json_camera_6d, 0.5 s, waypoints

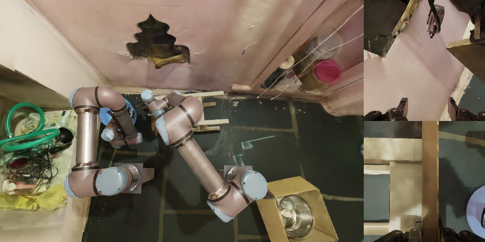R -241 -79 1355, -6 28 96, -99 7 -8, 23. L -423 -124 1268, 17 -73 66, 44 66 61, 63. Camera 1626, -1 -26 -97
{"right": {"position": [-0.241, -0.079, 1.355], "rotation": [0.095, 0.958, -0.272, -0.994, 0.074, -0.085], "gripper": 0.023}, "left": {"position": [-0.423, -0.124, 1.268], "rotation": [0.882, -0.183, -0.434, 0.437, 0.660, 0.611], "gripper": 0.063}}

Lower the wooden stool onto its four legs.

{"right": {"position": [-0.178, -0.114, 1.264], "rotation": [0.090, 0.961, -0.263, -0.969, 0.024, -0.247], "gripper": 0.000}, "left": {"position": [-0.379, -0.110, 1.339], "rotation": [0.764, -0.171, -0.623, 0.606, 0.523, 0.600], "gripper": 0.062}}
